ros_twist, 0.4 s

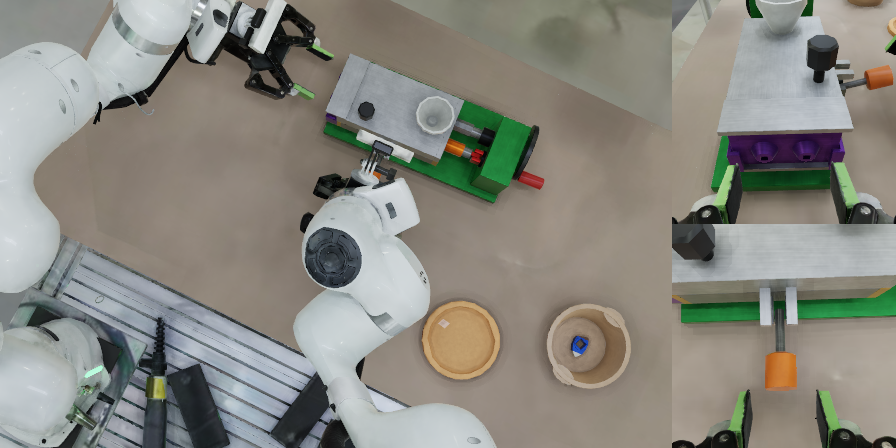R 471 54 94, 43 2 -90, 4 -100 0, 46. L 599 201 96, 3 -90 -43, -100 -4 1, 64. Camera 275 16 1325, 10 5 -99, 44 -90 0

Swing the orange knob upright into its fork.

right_twist: {linear: {x: 0.013, y: 0.000, z: -0.029}, angular: {x: 0.00, y: 0.00, z: 0.00}}
right_gripper: {position: 0.046}
left_twist: {linear: {x: 0.000, y: 0.000, z: 0.000}, angular: {x: 0.00, y: 0.00, z: 0.00}}
left_gripper: {position: 0.064}
